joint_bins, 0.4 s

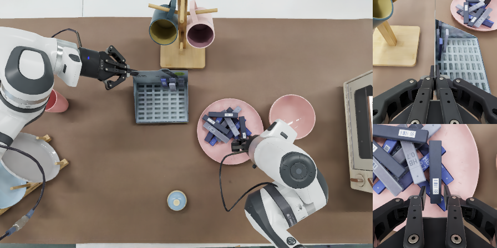R joints 34 -1 -11 -143 -7 154 24, 481 -198 44, 23 6 -97, 11 -99 -4, 32. L joints -1 29 -12 -91 -52 116 108, 683 158 132, 1 -77 -63, -100 -1 0, 3. Camera 439 -1 854, 12 0 -99, -1 -100 0

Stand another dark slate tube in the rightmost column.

133 128 123 128 128 128 128 90 128 128 128 128 128 128 128 0
